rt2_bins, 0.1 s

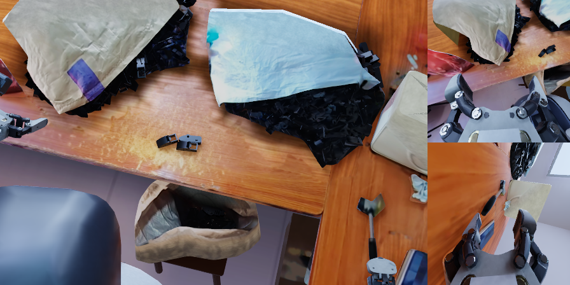R 324 -479 55, 91 17 -37, 37 6 93, 70. L 451 341 209, 78 -22 -58, -26 -96 2, 126. Camera -6 -195 1364, 38 9 -92, 24 -97 0

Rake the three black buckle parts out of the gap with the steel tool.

0 122 128 140 128 128 128 114 128 128 128 128 128 128 0
